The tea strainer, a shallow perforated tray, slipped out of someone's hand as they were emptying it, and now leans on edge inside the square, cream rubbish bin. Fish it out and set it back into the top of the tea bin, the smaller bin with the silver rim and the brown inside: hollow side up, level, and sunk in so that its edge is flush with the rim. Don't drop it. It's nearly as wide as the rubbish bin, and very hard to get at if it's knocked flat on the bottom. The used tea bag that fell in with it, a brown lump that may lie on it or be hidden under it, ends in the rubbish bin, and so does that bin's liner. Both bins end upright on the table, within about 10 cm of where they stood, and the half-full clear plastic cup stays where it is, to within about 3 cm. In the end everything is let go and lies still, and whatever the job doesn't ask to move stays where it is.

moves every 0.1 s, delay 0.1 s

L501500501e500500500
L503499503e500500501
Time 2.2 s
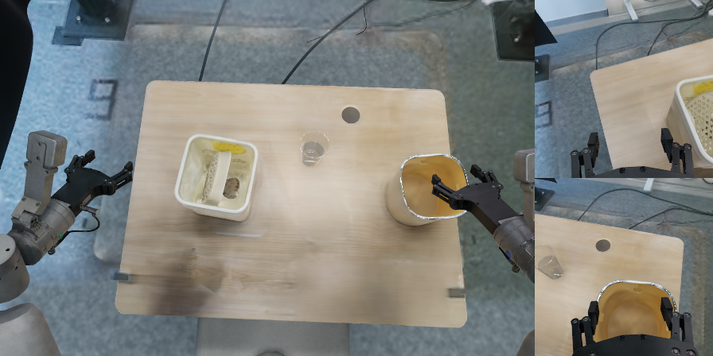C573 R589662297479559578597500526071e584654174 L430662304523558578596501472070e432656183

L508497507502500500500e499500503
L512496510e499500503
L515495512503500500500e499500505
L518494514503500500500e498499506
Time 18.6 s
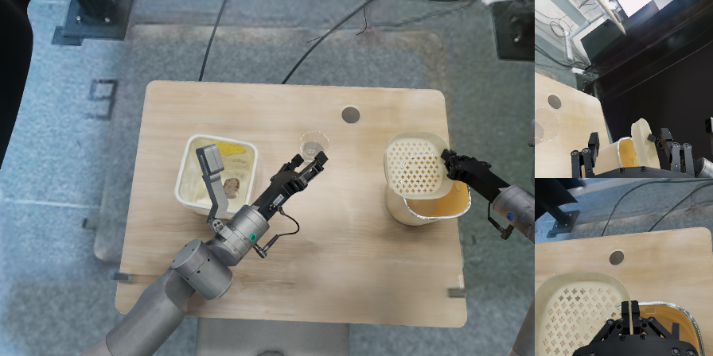C573 R593669310467558574594530518003e592651187 L521653302564514575545414477070e424652195

R521504492495500489498 L472494493
R522503493496501489498 L472495494
R513502495497500493498 L482497495
R510506495497500495498 L492498498
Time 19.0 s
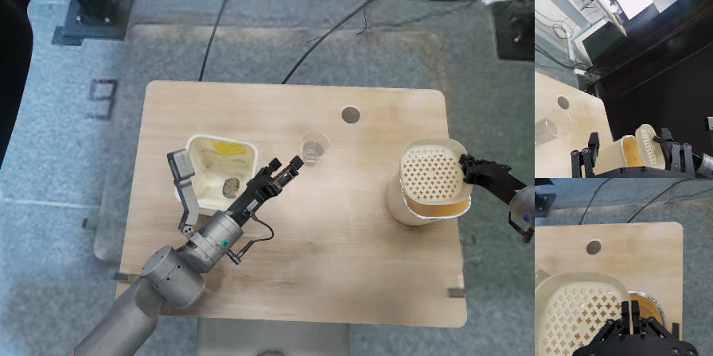C573 R600670307475566571597519516003e598648186 L511651300564514575545414477070e417649191

R511509496497500495498
R510511496497500495498
R508509496498500496498
R507508497499501497498
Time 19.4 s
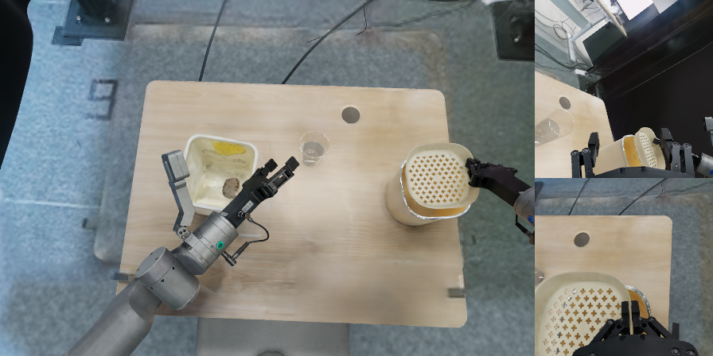C573 R604672306479569569598514516003e601647185 L511651300564514575545414477070e416648191

R507507497499501497498
R505506497498500497498e509495496
R505506497498500497498e510494496
R506507497498500497498
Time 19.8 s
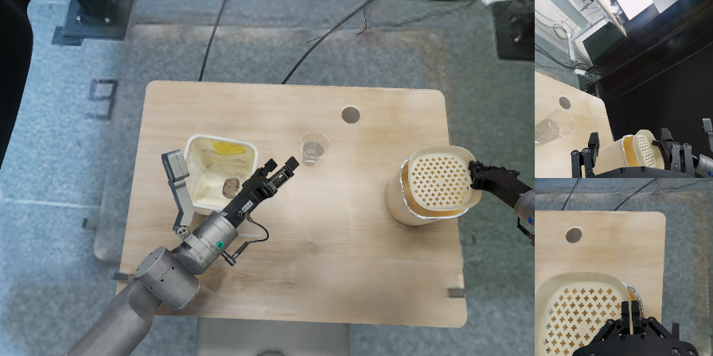C573 R606674305482571568598510515003e602646184 L511651300564514575545414477070e416648191

R504506498
R502503499
R500502499
hold
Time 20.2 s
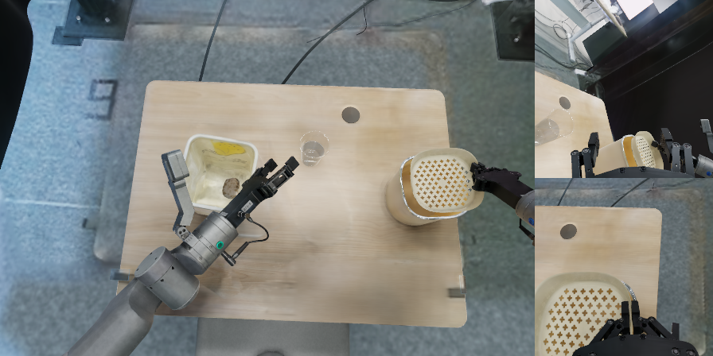C573 R607675305483572568598510515003e603645183 L511651300564514575545414477070e416648191

R500502499
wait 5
R499508501501499500498
R498514502
R498514500
R498510500501500500498
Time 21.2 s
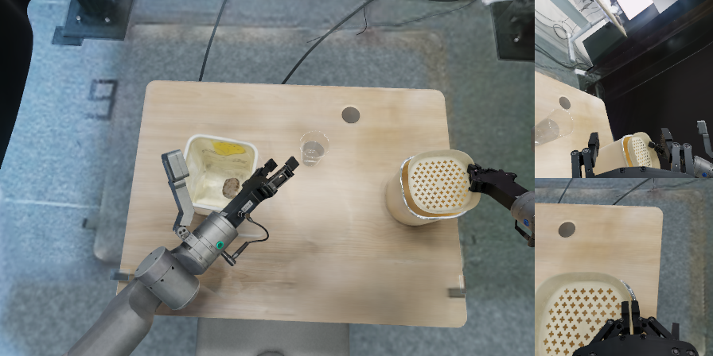C573 R607679305483571568598509516003e603645183 L511651300564514575545414477070e416648191

R500509500
R499510499
R500507500
R499507500
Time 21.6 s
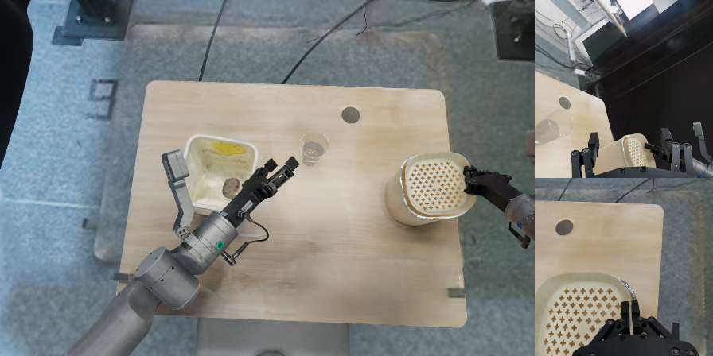C573 R607682305483570569598508516003e602646182 L511651300564514575545414477070e416648191

R499507500
R499508500
R500506500e503498499
R500504499e504497499
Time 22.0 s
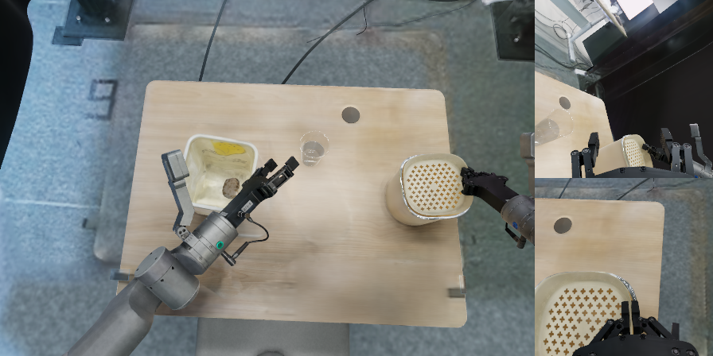C573 R606684306483570569598509515003e602646182 L511651300564514575545414477070e416648191

R500501499
hold
hold
hold
R500499500500500501514
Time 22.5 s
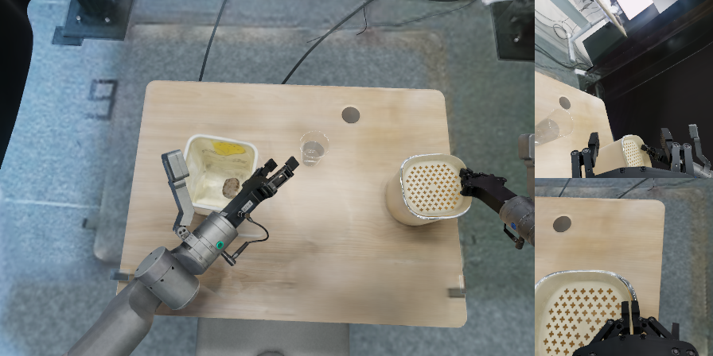C573 R607685305483571569598509516003e602646181 L511651300564514575545414477070e416648191

R500499500500500501508
R500499500500500500506
R500498500
R501489499
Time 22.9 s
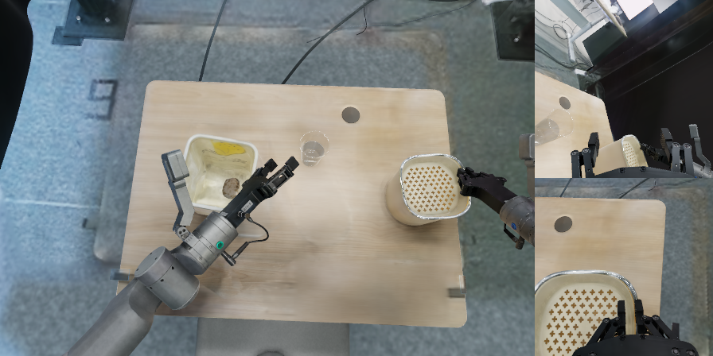C573 R606685305482571569598509516011e603645181 L511651300564514575545414477070e416648191

R502480497
R503472493500500500519
R503470487500500500519
R505467479501500500533
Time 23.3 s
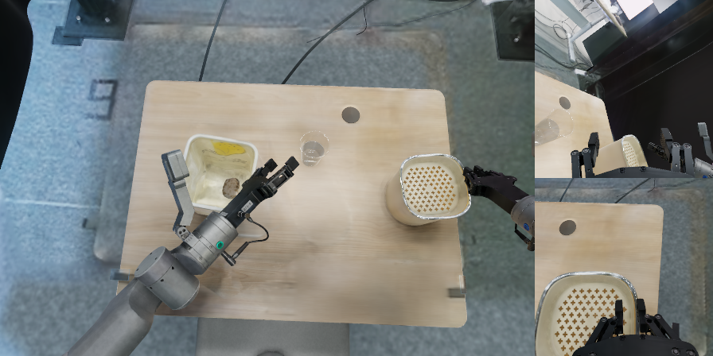C573 R607675302483571568598509515027e605644179 L511651300564514575545414477070e416648191

R507465473500500500523
R506479482500500499514e511491485
R503493494e506494493
R500502498
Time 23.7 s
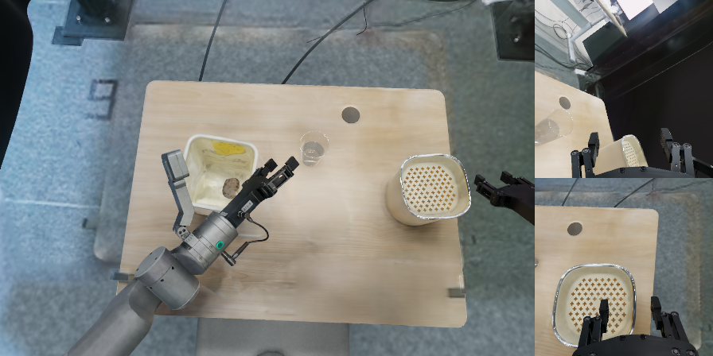C573 R609666296483570569598509515048e608641175 L511651300564514575545414477070e416648191

hold
hold
hold
hold
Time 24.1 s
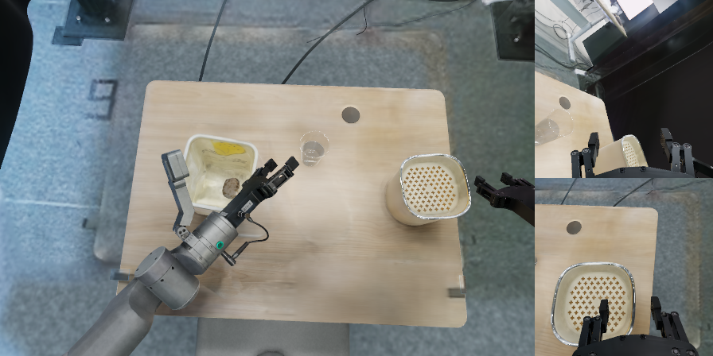C573 R609666296483571569598509516048e608641174 L511651300564514575545414477070e416648191

hold
hold
hold
hold
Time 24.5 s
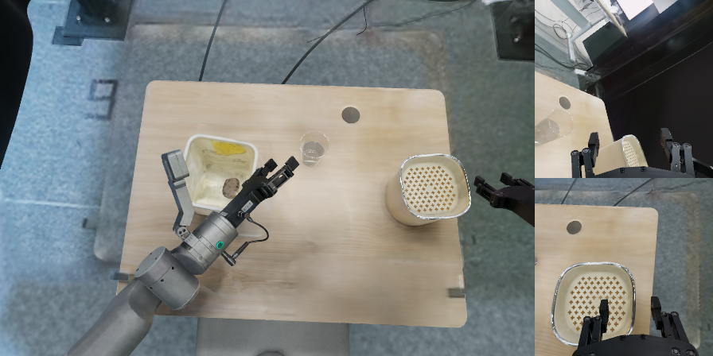C573 R609666296483571569598509516048e608641174 L511651300564514575545414477070e416648191

hold
hold
hold
hold
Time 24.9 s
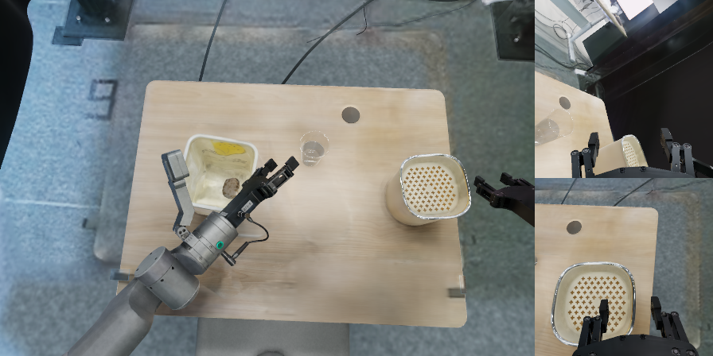C573 R609666296483571569598509516048e608641174 L511651300564514575545414477070e416648191

done
